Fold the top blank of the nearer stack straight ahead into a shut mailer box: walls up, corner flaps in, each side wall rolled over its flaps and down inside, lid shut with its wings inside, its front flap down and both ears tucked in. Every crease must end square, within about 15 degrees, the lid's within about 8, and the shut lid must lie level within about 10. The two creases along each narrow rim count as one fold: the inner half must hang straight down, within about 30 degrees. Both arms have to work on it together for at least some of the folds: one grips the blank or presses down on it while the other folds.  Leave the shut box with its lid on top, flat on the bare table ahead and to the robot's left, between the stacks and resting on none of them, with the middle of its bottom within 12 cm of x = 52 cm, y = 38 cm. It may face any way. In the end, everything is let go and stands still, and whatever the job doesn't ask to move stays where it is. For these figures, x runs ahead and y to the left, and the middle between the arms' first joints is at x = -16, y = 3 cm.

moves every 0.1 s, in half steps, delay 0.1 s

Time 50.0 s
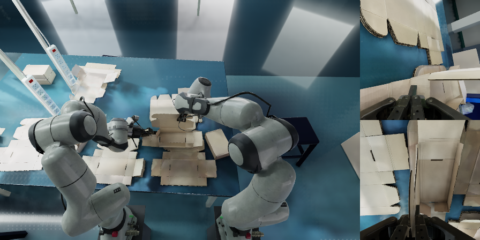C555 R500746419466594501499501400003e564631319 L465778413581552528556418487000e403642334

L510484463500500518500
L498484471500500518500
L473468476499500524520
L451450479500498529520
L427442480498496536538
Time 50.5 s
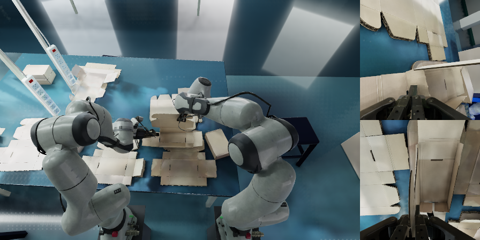C555 R500746419466594501499501400003e564631319 L467777410575559529564425487008e408637330

L411440474495496540525
L427452470495498534520
L425476467495498532529
L425500467496500530520
L425516469494500529520
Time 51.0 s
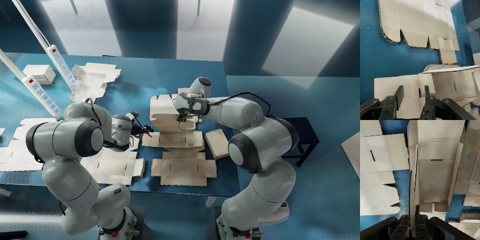C555 R500746419466594501499501400003e564631319 L454771411562572532578438490046e415630320

L442514473493500521507
L462520477494500519510
L480524479494500519510
L488530481493500521510
L500530484495502515506
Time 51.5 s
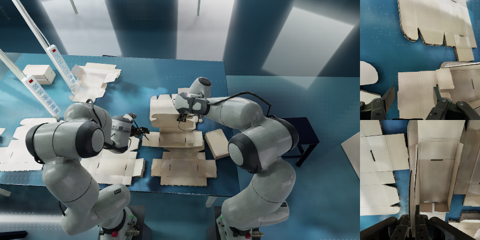C555 R500746419466594501499501400003e564631319 L446774410551579533585448492069e416630319

L505528485494502509505
L507526487495500503505
L506524493
L507522495
L508520500
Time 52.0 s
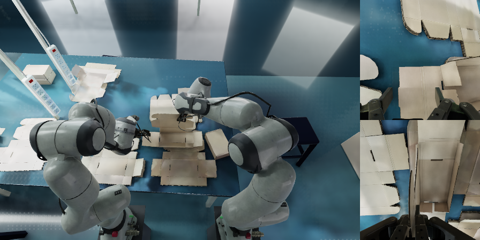C555 R500746419466594501499501400003e564631319 L447779408548582531587452493075e416631322

L507514504
L505508507
L502504509
L500502508
L501500506
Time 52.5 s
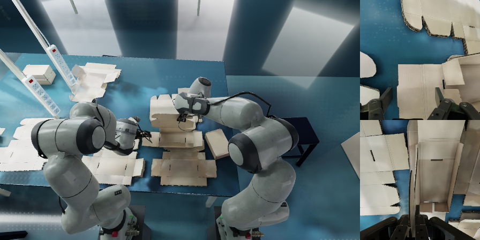C555 R500746419466594501499501400003e564631319 L448781407548583530587452493075e415632324

L501500506
L501500506
L499502504
hold
hold
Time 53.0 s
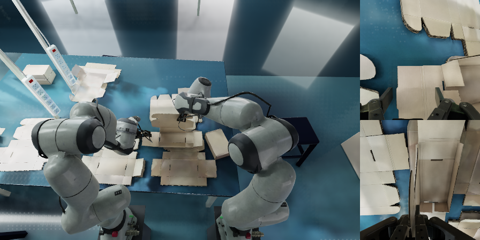C555 R500746419466594501499501400003e564631319 L448781408548582531588452493075e415632324

hold
hold
hold
hold
hold
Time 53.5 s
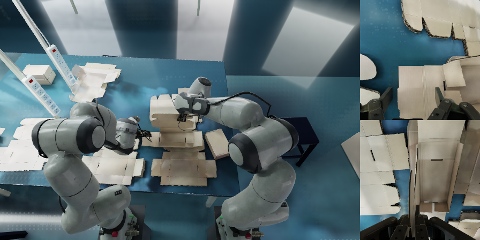C555 R500746419466594501499501400003e564631319 L448781408547583531588452493075e415633324

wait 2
L502500500
L502500500502500500500
L506502501
L508502500504500501500
L514502501
L522502501
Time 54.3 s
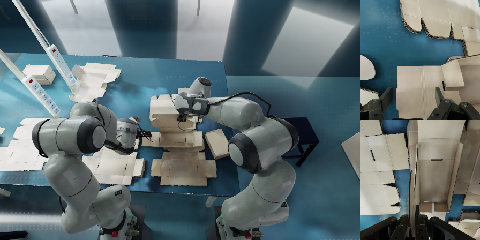C555 R500746419466594501499501400003e564631319 L449781408548582532588452492075e415633324

L522488501
L522476501
L527456500
L537438498
L546430496
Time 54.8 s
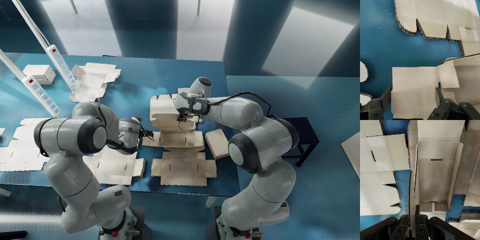C555 R500746419466594501499501400003e565631319 L452780409548582533588452492075e417632324

L551430491
L551442484
L548456478
L542476475
L538490476497502505500
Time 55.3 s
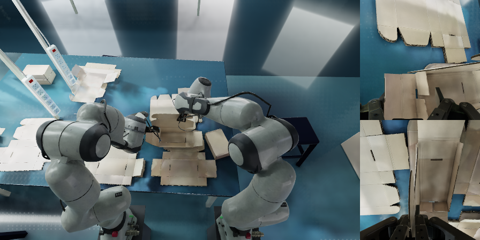C555 R500746419466594501499501400003e564631319 L463771411549581534587451491075e422630319

L507510479497500512510
L481526484497498516510
L474544486496496518511
L481556486495496515500
L490558488495498513500
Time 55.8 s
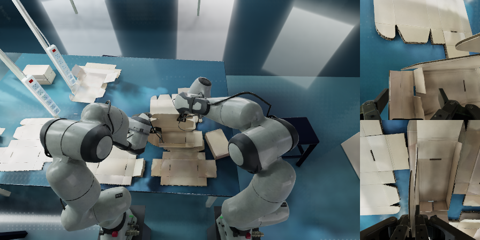C555 R500746419466594501499501400003e564631319 L464773409543584534590457492086e423630320

L497550495498498510500
L503540505499498506500
L507530508501500504500
L508524508499500504500
L508522508
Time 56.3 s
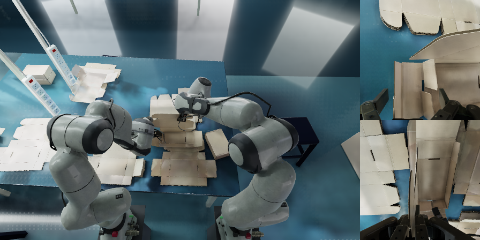C555 R500746419466594501499501400003e564631319 L463782407538587533592463493087e422634328

L507520508501498504500
L505520507
L505516507
L502510509
L500504508
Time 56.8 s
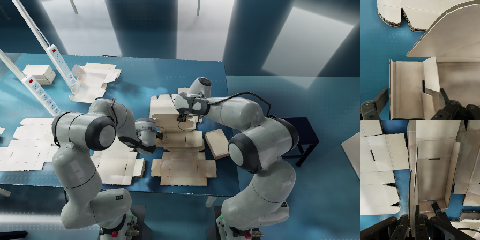C555 R500746419466594501499501400003e564631319 L464785407536587533593464493087e422637332

L498500508
L497498505
L497498505
L497498505
hold
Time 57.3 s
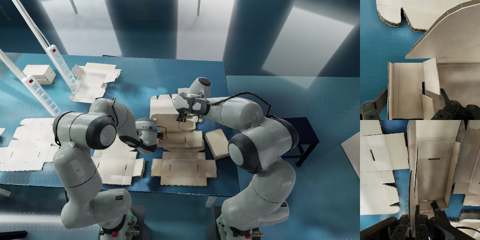C555 R499746418466594501499501400003e564631319 L464786408536587533593464493087e422638333

hold
hold
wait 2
R501504515490498500497 L502506502500500502500
R504510529481498502497 L503510507
R501512541473498502497 L506512510
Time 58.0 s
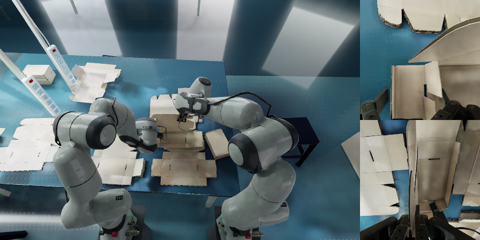C555 R500746418466594499499499400003e564631320 L464786408535588533593465494087e422638334

R498516555471500502497 L510512508499500504500
R495522552479500502497 L515510507
R494524546487500501497 L522506503
R495522534 L522482501499500494500
R499516524 L520460500501502488500
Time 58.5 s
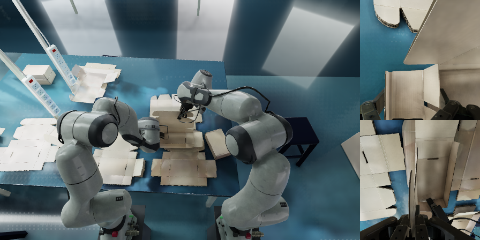C555 R500747422464592487499486401003e565635327 L466787410534588533594466494087e422640336

R500510520 L527438500500504480500
R496508518 L535426491500506473500
R493510513 L547424480499506477500
R494510509 L552426470499506485500e530446419
R498508508 L550442460499504494500
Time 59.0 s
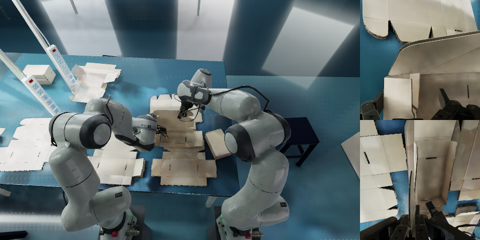C555 R500747424464592486499485401003e564637330 L471780414544583534589456493087e419638333

R503504505 L545456453
R508500502 L531472452498502508493
R508498500 L517482452497498516493
R505498497 L494488462497496524476
R503496497 L481488467497496530483
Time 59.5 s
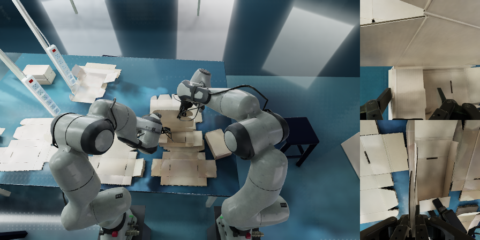C555 R500749425464592486499484401003e565638332 L479775411543584533590457492079e424635328

R501496496 L470488471499496534467
R501496496 L461488471499496534483
R501496496 L466488470499494533480
R503498497 L474484468501494531495
R503498497 L485488464499496524495
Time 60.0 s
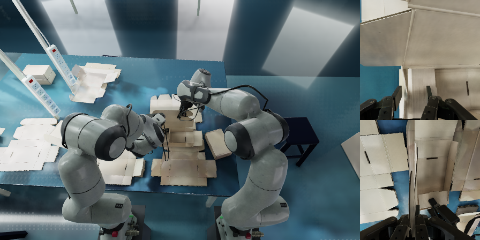C555 R500749425464592486499484401003e565638332 L475777411524591533597476495043e434633324

R503498497 L492490463497496522500
R503498497 L492490463498496520500
R503498497 L492500463495494523500
R503500497 L490512463494492529500
R503502497 L487524464493494523491
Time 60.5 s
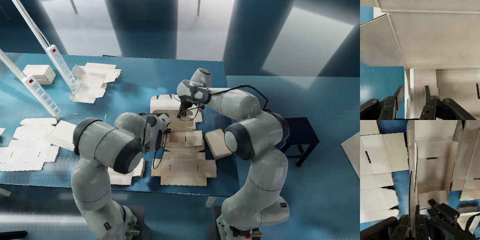C555 R500748425464592486499485401003e565638331 L474776411509593536600491496041e448633316

R503502497 L484532470494494517491
R503502497 L475532476495496511480
L465524482494496507488
L464514486495496503478
L469508485496496501489
